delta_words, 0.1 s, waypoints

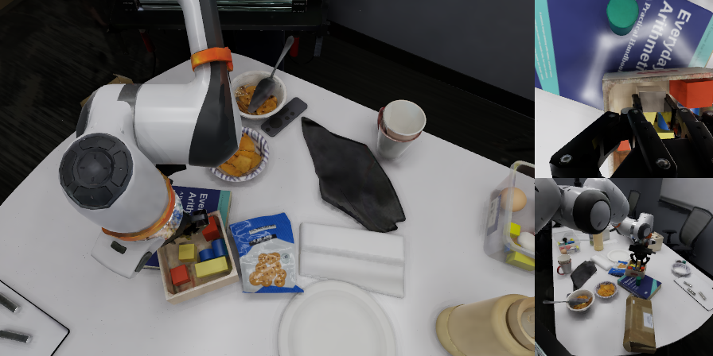R -169 621 193, -2 99 13, 96 -1 27, 27. Camera 732, -1 89 45, 100 1 0

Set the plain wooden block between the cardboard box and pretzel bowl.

R left 1 up 53 away 27 tipaway 1 close 27
